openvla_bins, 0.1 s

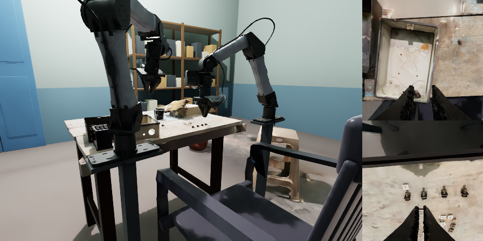R 118 -29 934, 0 97 24, -85 13 -51, 8. L -137 -122 788, -21 84 50, 84 -11 53, 22. Camera 245, 0 -97 -23

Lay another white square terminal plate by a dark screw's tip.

128 131 129 128 128 128 0 128 128 128 128 128 128 57
